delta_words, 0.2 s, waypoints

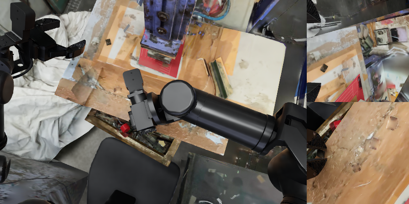R -22 729 73, 0 100 0, 96 0 29, 18. L -256 640 362, 50 60 63, 78 0 -62, 105. Camera 760, 1 98 20, 100 -1 0

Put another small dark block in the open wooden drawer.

R right 2 down 1 near 15 tipaway 0 close 18
